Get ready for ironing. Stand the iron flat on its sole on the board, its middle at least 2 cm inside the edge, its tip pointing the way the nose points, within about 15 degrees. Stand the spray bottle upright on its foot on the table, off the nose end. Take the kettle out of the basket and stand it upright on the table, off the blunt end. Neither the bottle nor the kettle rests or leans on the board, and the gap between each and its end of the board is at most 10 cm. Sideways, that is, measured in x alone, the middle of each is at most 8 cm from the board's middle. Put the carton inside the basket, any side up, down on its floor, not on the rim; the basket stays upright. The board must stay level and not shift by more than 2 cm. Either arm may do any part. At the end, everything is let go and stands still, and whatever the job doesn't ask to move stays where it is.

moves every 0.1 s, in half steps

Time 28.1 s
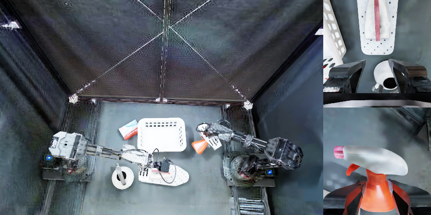C563 R579788341514599504449504586036 L494782304499600499511501599043

R491468435538462439490
R488468429546460439490
R484466428552458439490
R480466418562456440490
R475466411569454441490
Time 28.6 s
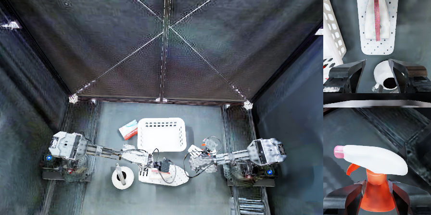C563 R576782323549573548427504568035 L494782304499600499511501599043

R475478405573450449490
R475490405575450453490
R481520425559456468490
R485544444544464481490
R490552473520480500490
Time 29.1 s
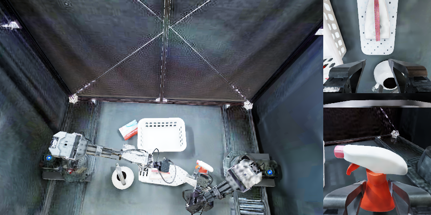C563 R572787306541530586409501542035 L494782304499600499511501599043

R494550489501490510490
R496530499496496510490
R503510503
R504498504
R504496504
